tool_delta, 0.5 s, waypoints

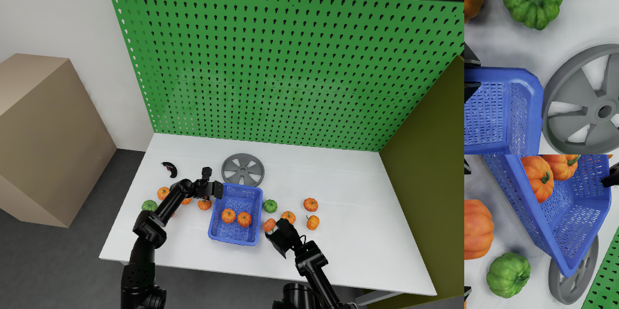R 250 1192 509, -41 56 72, 79 -18 59, 103. L -50 1176 683, 44 86 27, 90 -41 -16, 16. Camera 1280, 2 76 64, 100 -3 0

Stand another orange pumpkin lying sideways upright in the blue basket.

R470500561501499500504 L500500500500500500484
